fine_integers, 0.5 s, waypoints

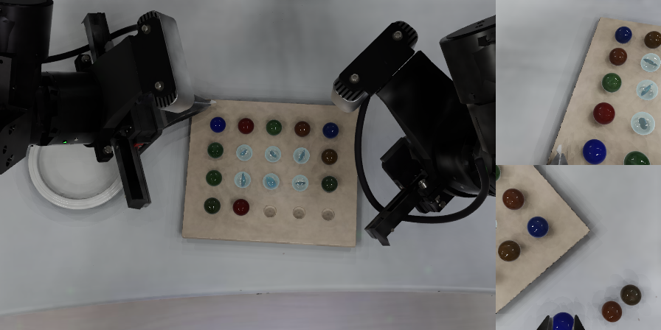R 374 -120 40, 32 31 -90, 70 -72 0, 13. L 430 51 17, 21 -82 -53, -97 -24 -1, 0. Camera 162 6 691, 30 0 -95, -3 -100 -1
37377,-12026,4038,-26912,-10888,-6339,1259,42953,5053,1680,18261,-14449,10243,0

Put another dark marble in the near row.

33745,-2435,3947,-26668,-10009,-7631,824,42930,5141,1399,18491,-14423,10101,0
